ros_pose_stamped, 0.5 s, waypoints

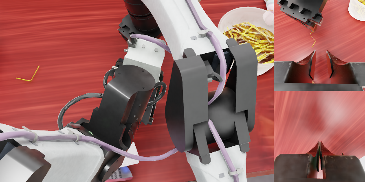R 483 -67 64, 18 -26 -95, -77 -64 3, 1. L 400 -58 66, 87 -31 -39, -34 -94 -1, 28. Camera -1 2 690, 53 -7 -84, -3 -100 6
right_pose: {position: {x: 0.4832, y: -0.0669, z: 0.0637}, orientation: {x: 0.894, y: -0.418, z: 0.140, w: 0.083}}
right_gripper: {position: 0.0006}
left_pose: {position: {x: 0.4002, y: -0.0578, z: 0.0659}, orientation: {x: 0.820, y: -0.143, z: 0.546, w: 0.092}}
left_gripper: {position: 0.0285}

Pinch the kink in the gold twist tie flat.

right_pose: {position: {x: 0.4823, y: -0.0654, z: 0.0762}, orientation: {x: 0.893, y: -0.417, z: 0.148, w: 0.078}}
right_gripper: {position: 0.0000}
left_pose: {position: {x: 0.4054, y: -0.0568, z: 0.0667}, orientation: {x: 0.815, y: -0.128, z: 0.558, w: 0.089}}
left_gripper: {position: 0.0282}
